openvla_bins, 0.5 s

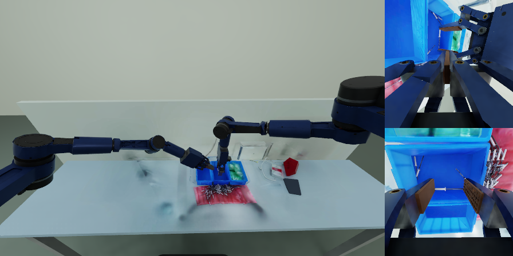R 160 249 771, 0 84 55, -3 55 -84, 46. L 103 214 711, 77 46 44, 62 -71 -34, 0. Base. Camera 696, 0 -84 -54

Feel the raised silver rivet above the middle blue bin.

128 144 140 128 128 128 138 128 128 128 128 128 128 0 128 128 128
